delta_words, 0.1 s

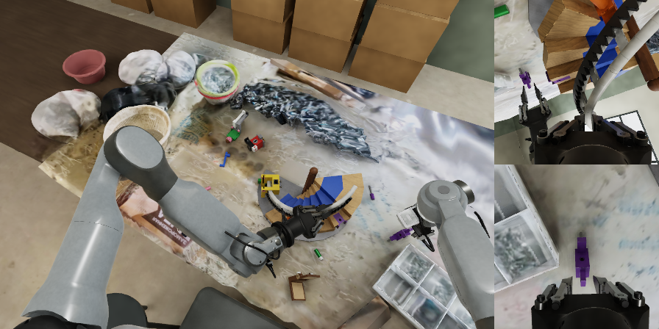R 516 900 315, 26 96 10, -36 0 93, 34. L 237 768 335, 83 23 51, -43 -33 84, 12. Camera 949, 0 85 53, 100 0 0

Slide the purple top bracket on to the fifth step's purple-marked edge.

R down 1 tipaway 0 close 34 L close 12
